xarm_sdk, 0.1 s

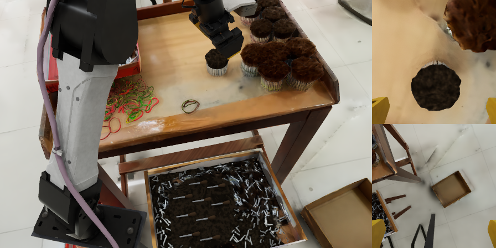R 272 -347 303, 45 3 -89, 2 -100 -2, 94. L 440 111 89, 11 -19 -98, -79 -61 3, 89. Camera -71 61 518, 52 17 -83, 18 -98 -8
right.set_servo_cartesian([271.7, -347.4, 303.5, -178.7, -26.7, 0.7])
right.set_gripper_position(849)
left.set_servo_cartesian([440.3, 111.2, 89.5, 178.3, -12.4, -52.0])
left.set_gripper_position(809)

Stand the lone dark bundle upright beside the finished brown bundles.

right.set_servo_cartesian([271.7, -347.3, 303.6, -178.7, -26.7, 0.7])
right.set_gripper_position(850)
left.set_servo_cartesian([439.9, 111.3, 104.7, 179.2, -13.8, -52.2])
left.set_gripper_position(815)
